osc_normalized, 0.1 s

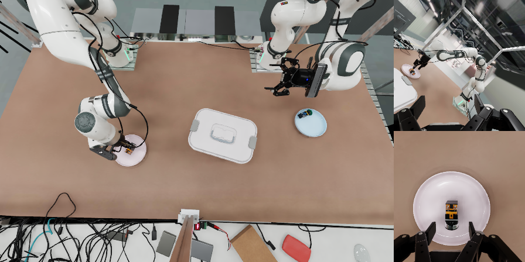R 628 -353 73, -2 0 -100, -42 -91 1, 66. L 401 315 375, -2 -100 1, -71 2 71, 89. Camera 836 28 933, -33 0 -95, -2 100 0

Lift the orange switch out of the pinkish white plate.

[0.000, 0.001, -0.061, 0.000, 0.000, 0.000, -0.48, 0.000, 0.000, 0.000, 0.000, 0.000, 0.000, -1.00]
